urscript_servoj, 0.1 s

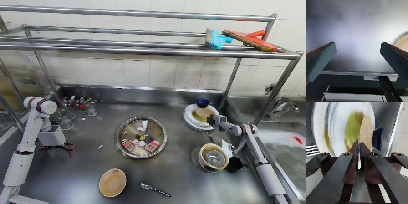R joints 132 -71 -103 -66 21 46 -86, 852 -398 108, 85 1 -52, 52 0 85, 3. L joints -114 -86 102 -113 -12 135 -20, 526 412 135, 1 0 -100, 4 -100 0, 78. Torso joints 613. Base. Camera 111 -3 760, 81 -1 -58, 0 -100 2
servoj([2.3027, -1.2331, -1.7922, -1.1468, 0.3630, 0.8101, -1.5066]) # right
rq_move(244) # right
servoj([-1.9961, -1.4938, 1.7761, -1.9721, -0.2127, 2.3605, -0.3479]) # left
rq_move(0) # left
set_torso([0.613])
set_base([0.000, 0.000, 0.0000])

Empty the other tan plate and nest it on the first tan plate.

servoj([2.2522, -1.2221, -1.7918, -1.2269, 0.3864, 0.7918, -1.5086]) # right
rq_move(255) # right
set_base([0.000, 0.000, 0.0004])
